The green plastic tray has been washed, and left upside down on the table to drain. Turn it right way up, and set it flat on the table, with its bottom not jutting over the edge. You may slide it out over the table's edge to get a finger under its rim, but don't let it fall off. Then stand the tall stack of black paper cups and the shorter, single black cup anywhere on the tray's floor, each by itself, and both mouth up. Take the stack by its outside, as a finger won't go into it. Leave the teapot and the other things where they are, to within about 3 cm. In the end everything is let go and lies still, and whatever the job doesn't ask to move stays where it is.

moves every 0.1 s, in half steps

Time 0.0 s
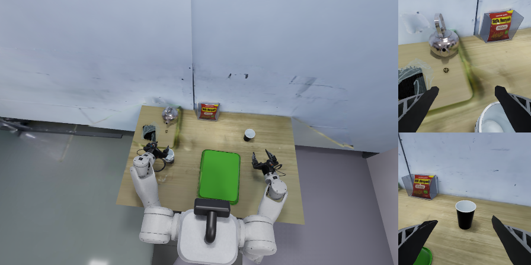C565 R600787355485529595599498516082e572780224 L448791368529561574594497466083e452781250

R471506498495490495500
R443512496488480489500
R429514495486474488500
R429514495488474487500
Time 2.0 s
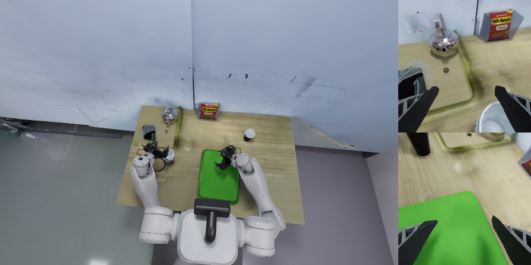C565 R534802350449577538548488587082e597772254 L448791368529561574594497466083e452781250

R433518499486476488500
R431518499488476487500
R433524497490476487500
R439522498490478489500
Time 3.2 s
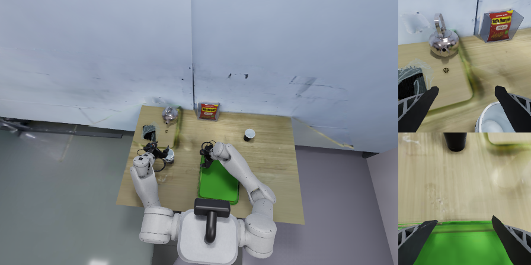C565 R508812348455589509517498599082e587765281 L448791368529561574594497466083e452781250

R486506498498496498500
R486506498498496498500
R490506499497496496500e498486518
R494502501e502488514
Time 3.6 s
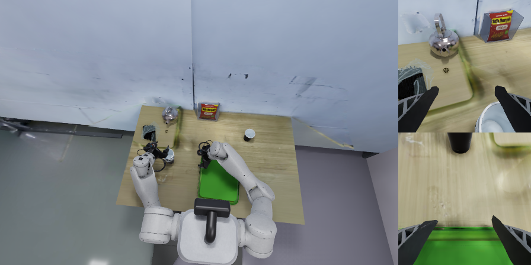C565 R505813348456590506514500599082e585763284 L448791368529561574594497466083e452781250

hold
hold
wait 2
R502532500
R504562499
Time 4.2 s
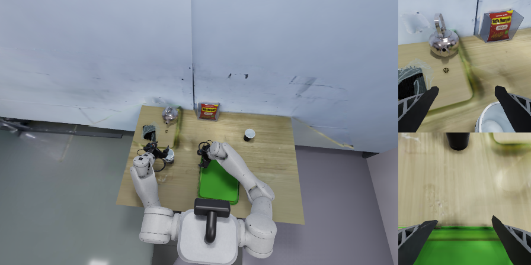C565 R505817349457590507514499599082e585764283 L448791368529561574594497466083e452781250

R505576493
R533546502498506502500
R558520512498514502500
R567506519500516500500
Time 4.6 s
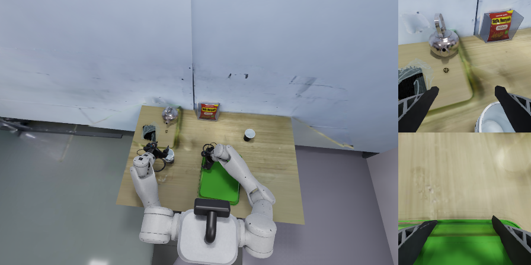C565 R511825350456590508518500598082e586766280 L448791368529561574594497466083e452781250

R567504515500518500500
R569502517500522500500
R571502519500524500500
R571502515500524500500
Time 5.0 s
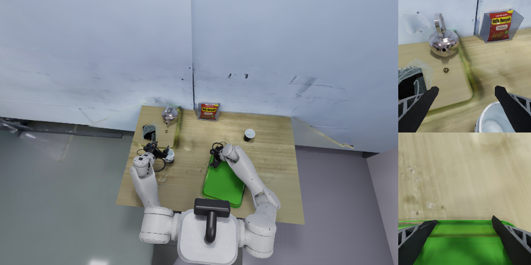C565 R527825354459590515534500594082e593766274 L448791368529561574594497466083e452781250

R572502511500524502500
R572502509500524502500
R573504504500524500500
R573502500500524500500
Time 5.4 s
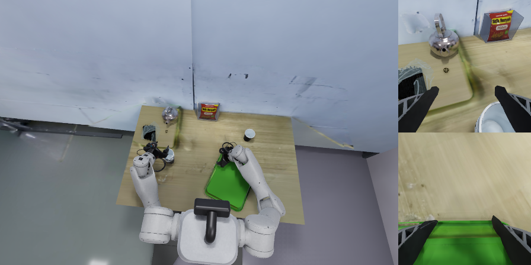C565 R541825356461589523550500587082e597767267 L448791368529561574594497466083e452781250

R572502498500522502500
R572502496500522502500
R574504492500524500500e506512455
R573502490500524500500e504512455
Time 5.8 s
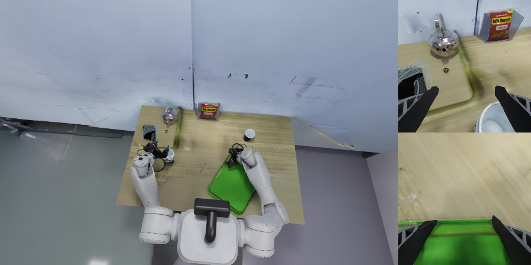C565 R556825355465589529563499578082e601768259 L448791368529561574594497466083e452781250

R571504485500524502500
R573502484500524502500
R572504480500524502500
R572502478502524502500
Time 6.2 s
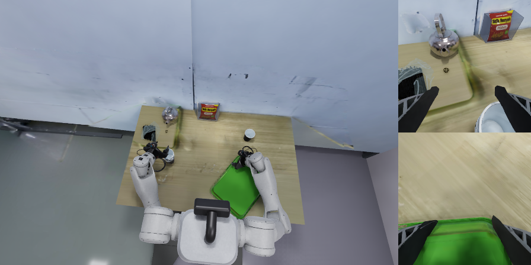C565 R570825352469588536575500566082e602769250 L448791368529561574594497466083e452781250

R571504472502524502500
R569504473500524500500
R568504469500524500500
R568502465502524502500
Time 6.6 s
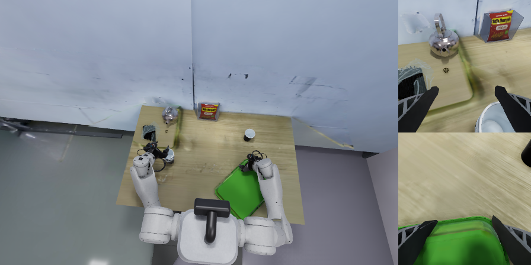C565 R584825347475587542585500552082e602769240 L448791368529561574594497466083e452781250

R568504463502524502500e483510448
R563504459500524500500e477510449
R561502458502524502500
R561502458502522502500
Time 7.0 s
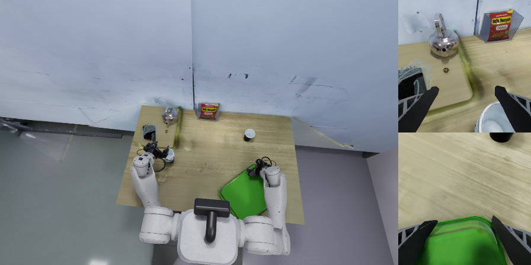C565 R597825340481586547593500537082e599771230 L448791368529561574594497466083e452781250

R560504452502522500500
R558502450502524500500
R554502448502524502500
R553502446502524502500
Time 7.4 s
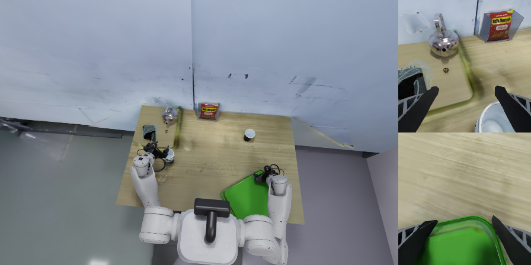C565 R608825330488585551598500522082e594771220 L448791368529561574594497466083e452781250

R553502442504524499500
R547504445502522500500e454506460
R529504464500514500500e467506478
R522502471502512500500
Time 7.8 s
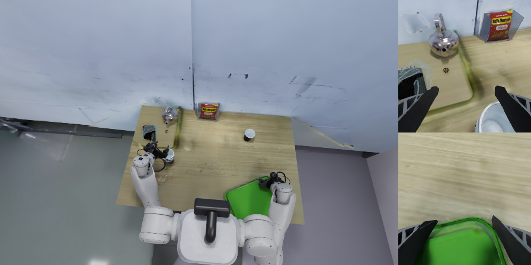C565 R616825322495584554600500509082e587772214 L448791368529561574594497466083e452781250

R522500469502512500500
R522502469500512500500
R519502473500510500500
R515502478502508500500
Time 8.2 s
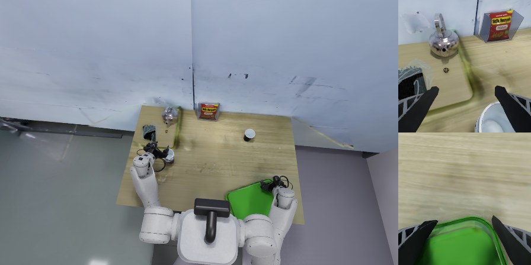C565 R619825317499583556600500502082e583772210 L448791368529561574594497466083e452781250

R512502482502506500500
R510502483500506500500
R512502484
R512502484500506498500
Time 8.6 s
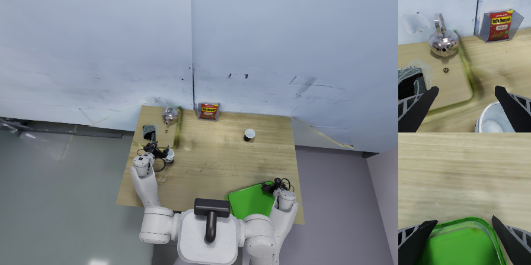C565 R621825314501583556600500498082e581772209 L448791368529561574594497466083e452781250

R510502485e482504498
R507504489
R503502496
hold
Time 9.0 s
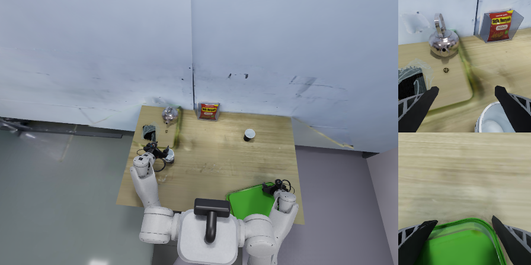C565 R622825313502583556600500497082e580772208 L448791368529561574594497466083e452781250

hold
R502464500499488492500
R500428502500474482500
R505432491505468475500
R503458477509470475500
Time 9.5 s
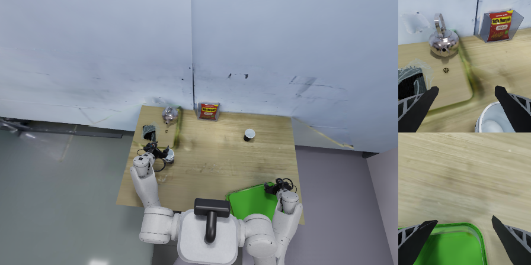C565 R622814312502581559598487514082e585767203 L448791368529561574594497466083e452781250

R501472466509472477493
R499470466511470476493
R497478460509472477493
R492484455509474475500
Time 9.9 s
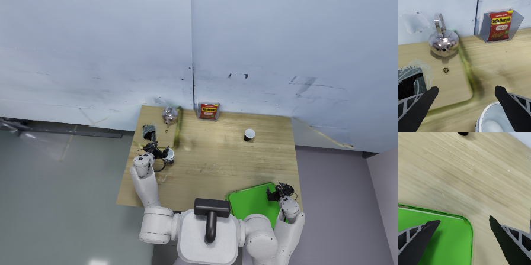C565 R621809306503575566589468533074e581760193 L448791368529561574594497466083e452781250

R489492449510474472500
R484496444510474472500
R482498442510476472500
R482496444510476472500
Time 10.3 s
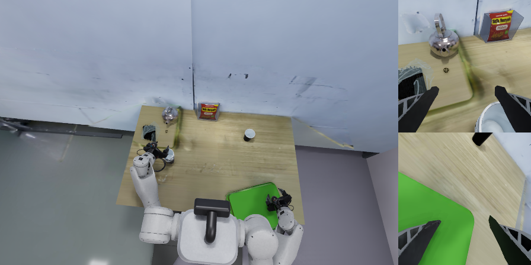C565 R619807297504569572574449544073e572752183 L448791368529561574594497466083e452781250

R482498444511476474495
R482498444510476472495
R482500442510478472495
R482498442511478474500
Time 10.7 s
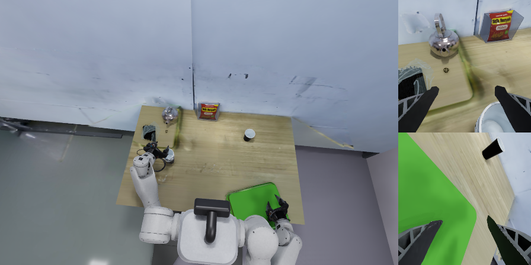C565 R615806286504561579553431550068e562743177 L448791368529561574594497466083e452781250

R483500436511480476500
R485500429513482476500e431486499
R484502425513488478500e430490505
R488502429514492482500
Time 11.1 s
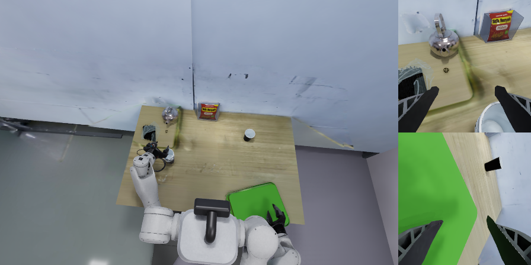C565 R610805271503551586529417548067e548739176 L448791368529561574594497466083e452781250

R486502427512492484500
R490502429514494484500
R488502429516494484500e484482498
R489502433514494484500e510464483
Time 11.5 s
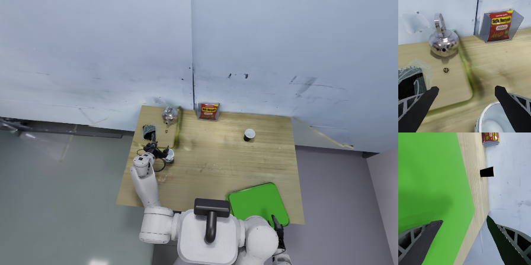C565 R608805259503541591517410540067e541738178 L448791368529561574594497466083e452781250

R482510426510490485500
R482512426512490484500
R486514427514492486500e544472480
R490536443511494492500e553494487
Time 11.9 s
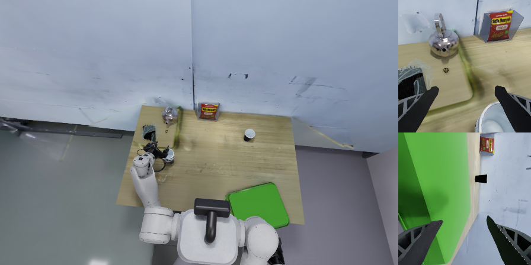C565 R605807244501530595502405530067e548733174 L448791368529561574594497466083e452781250

R490562455508496499500
R494564467510498499500
R498568482512498500508
R499568496512498500508
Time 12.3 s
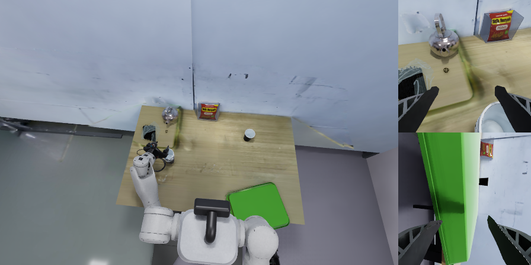C565 R603820238499523597499403523072e557741176 L448791368529561574594497466083e452781250

R498562502512498500505
R498534518508498501500e539530517
R500512530504498501500e523510505
R496502531504498501500
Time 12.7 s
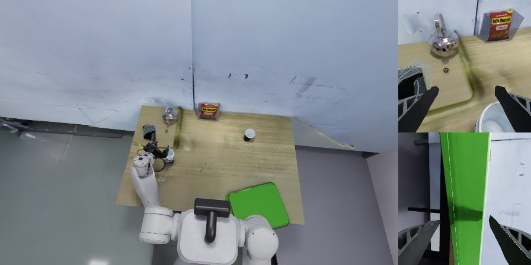C565 R603826241498518598499402518074e564748179 L448791368529561574594497466083e452781250

R497500527
R499500524504500501500
R500498518
R500498516504500499500e514500500
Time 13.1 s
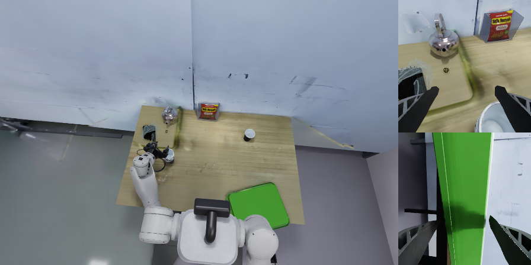C565 R603826246498515599500401515074e564749180 L448791368529561574594497466083e452781250

R500498516e516498500
R496502515502498502500
R497500510
R501500508
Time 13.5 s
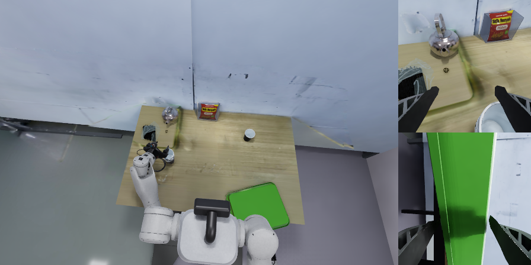C565 R603826248498514599500401514074e565749180 L448791368529561574594497466083e452781250

hold
hold
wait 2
R498478500504498499493
R498456502508496499493
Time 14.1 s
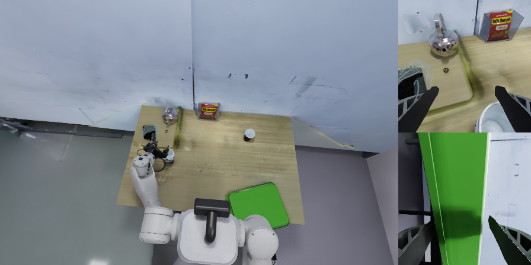C565 R603824249497512599500401512071e566748180 L448791368529561574594497466083e452781250

R498440500510494501488
R498434502512494500491
R497420508516494500488
R496408515520492501492e513458480
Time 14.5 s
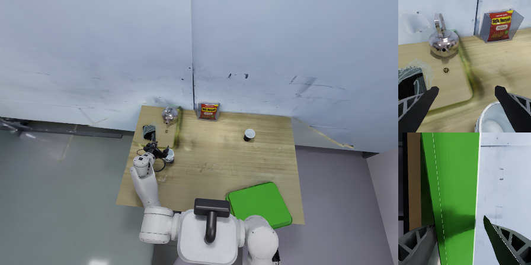C565 R602809250493502600500400502057e566742177 L448791368529561574594497466083e452781250

R493406523522492501487e516460484
R488410528520490501490
R487412538523490503484
R488414546523490503488
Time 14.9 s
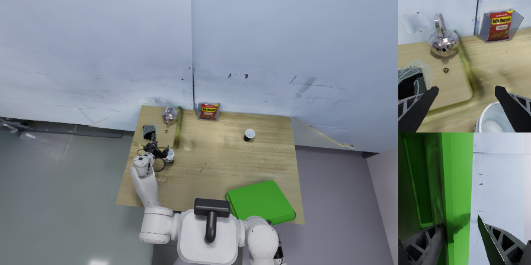C565 R600791257486487598503401487039e567737174 L448791368529561574594497466083e452781250

R485420556522490501481
R484424563520490501486
R483430571514490502479
R480434575508492501485
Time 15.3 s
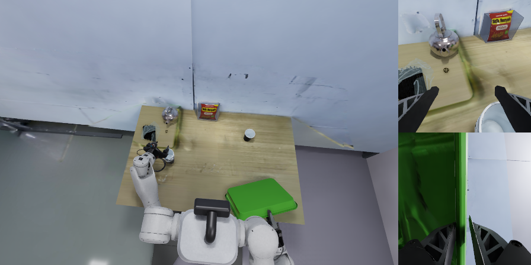C565 R597778270480476595506403477014e568736174 L448791368529561574594497466083e452781250

R487452550506496499483
R493470525504498499490
R497468523502500500491
R494454529502500500491
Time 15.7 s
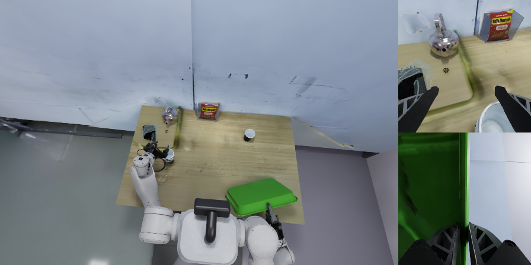C565 R595771277479475595506403476009e566736174 L448791368529561574594497466083e452781250

R494466519502500500492
R497484506
R500494500
R502494500
R502494500
R502494500
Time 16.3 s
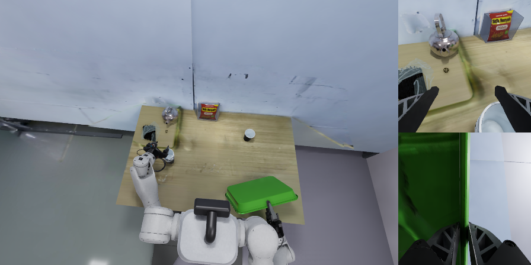C565 R595768279479475594506403476009e565735174 L448791368529561574594497466083e452781250

R500496500
hold
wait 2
R498494529494500499492
R496488557487500496492
